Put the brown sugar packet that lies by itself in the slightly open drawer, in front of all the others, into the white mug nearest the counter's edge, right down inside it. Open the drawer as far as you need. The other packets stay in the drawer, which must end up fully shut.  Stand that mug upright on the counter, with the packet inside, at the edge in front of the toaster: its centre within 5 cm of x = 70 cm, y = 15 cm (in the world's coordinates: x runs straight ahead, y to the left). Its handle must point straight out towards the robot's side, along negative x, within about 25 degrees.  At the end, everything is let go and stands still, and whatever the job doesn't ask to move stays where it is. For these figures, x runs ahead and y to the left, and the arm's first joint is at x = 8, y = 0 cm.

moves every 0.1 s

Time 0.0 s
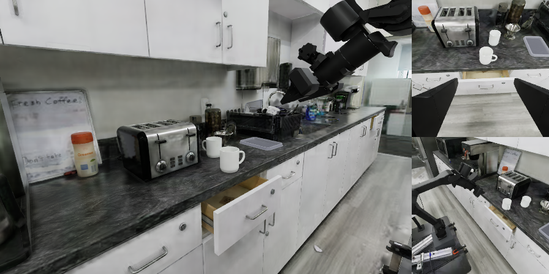C513 R561509386452562562579499561086

R500518503496504506495
R500536506492509512495
R500557511487514520490
R500567513484517525494
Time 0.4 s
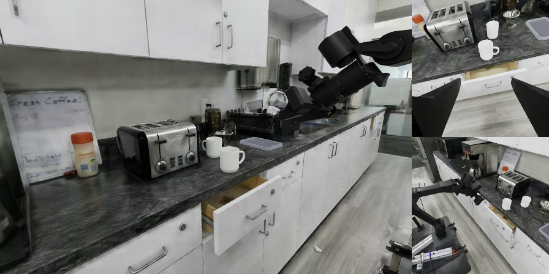C513 R562526389449560562585522548072

R500574514483518527487
R499575513483518527500
R500576514483518527487
R500575514483518528500
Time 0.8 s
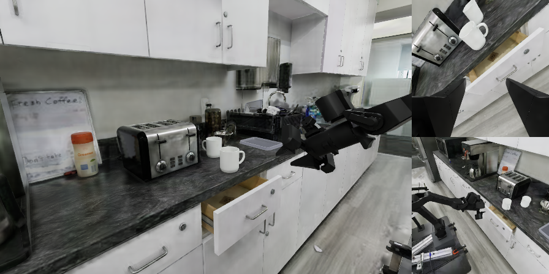C513 R562557394445555562578561515056

R501576513482518528486
R501575512482518527500
R501572513483518526487
R501571513483517525500
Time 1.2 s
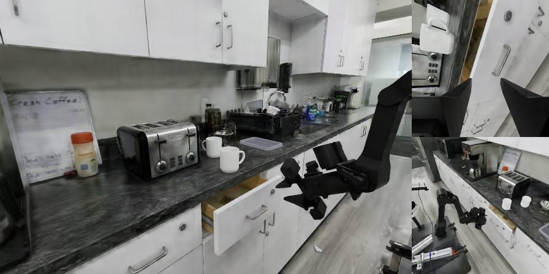C513 R563586399442550565550584480038

R495562516487514520492
R490553520491511516500
R483541523495505508495
R481531527498502504500
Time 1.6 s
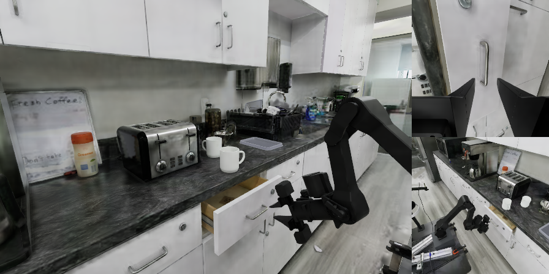C513 R558607407442547566531588464033

R480522525500500500495
R482516522500501500495
R487510516500501500491
R492506511
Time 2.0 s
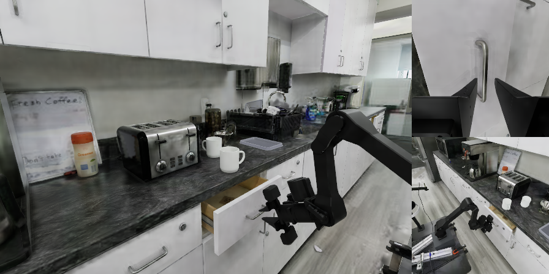C513 R552613414442547567531588464022

R497502506501500500484
R498500502500500500492
R500499501500500500485
R501500501500500500493
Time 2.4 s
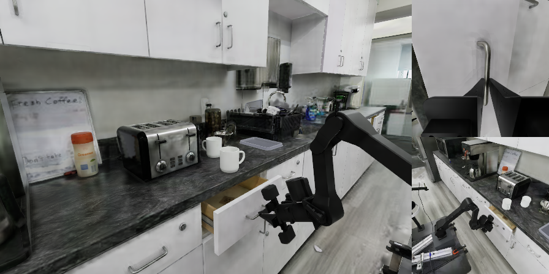C513 R551613415442547567531588465006

R500500501500500500494
R501500501500501500494
R500500500500501500494
hold
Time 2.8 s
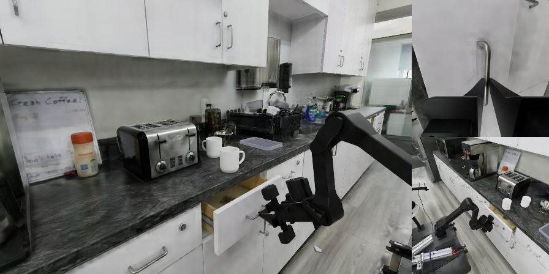C513 R551613415442547567530589465006

hold
hold
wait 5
R506501494499499499494
R512502487498499498494
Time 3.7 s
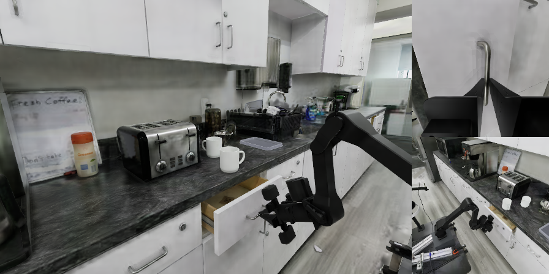C513 R552613414442547566531588464006

R522503474495500495494
R529502466492500493494
R537504458488500490494
R539504454487500488495
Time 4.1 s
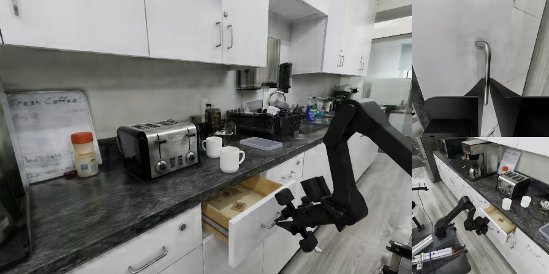C513 R564613400447560560539580454005

R541504452486500488495
R541504451485500488495
R540505451486500488495
R539504453487500488495
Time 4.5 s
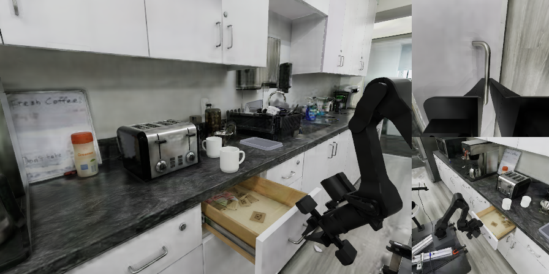C513 R579613382458577548550564441006

R535504459489500491495
R530503465492500494495
R520503474495499496495
R514502483
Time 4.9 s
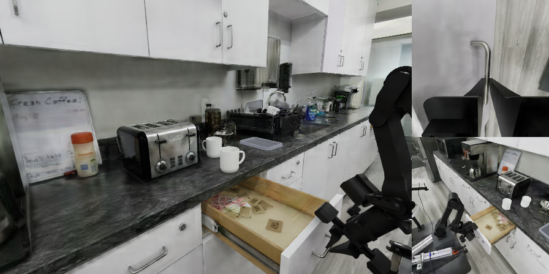C513 R589613371464584541555555437006

R506502492
R503501495
hold
R502502498
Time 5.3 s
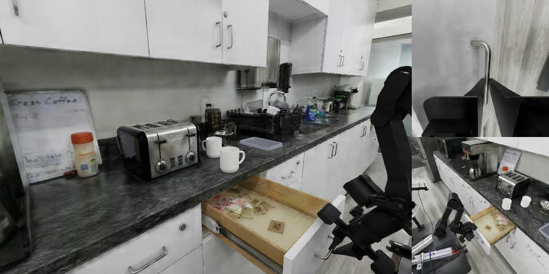C513 R590613370464584541555555437006

R501501498
R501501498
R501502498
R500501499
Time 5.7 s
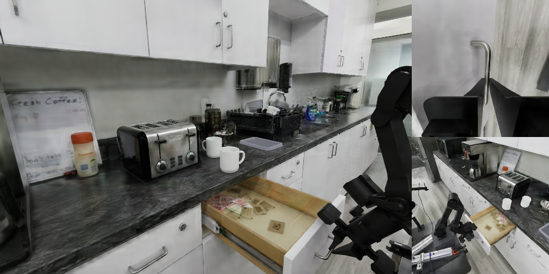C513 R590613370464584541555554437006

R501501498
R501501499
R501502498500501500514
R501501498
R503499497498500498512
R501495497497499498500
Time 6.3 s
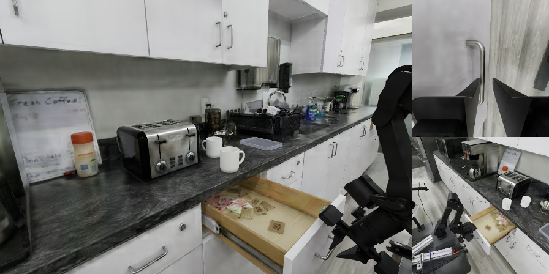C513 R591614369466586539556552435019

R503485496495500496500
R504477495494500493500
R503465496491497489500
R501456500490494487500
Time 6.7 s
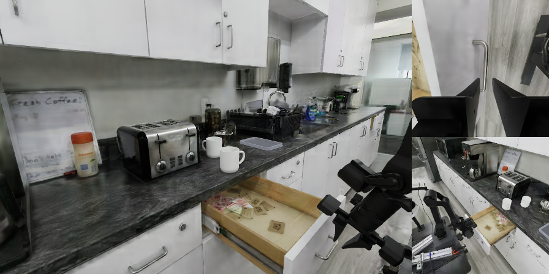C513 R592603367475593528563537432018

R496448508489492486505
R491446515490490486505
R482458530492489488517
R475472539492488490513
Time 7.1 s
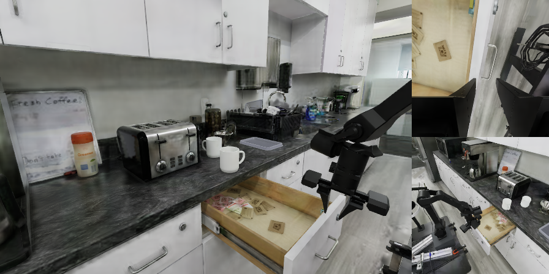C513 R588586375491599511578514439034

R469490549493488492521
R465501553495488493513
R466509552497490495520
R468511550497491497510
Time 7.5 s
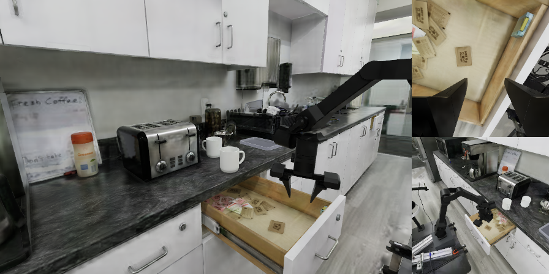C513 R575587395498600502587502451061

R476518539498494498511
R482523529499496499500
R487529517
R490531513
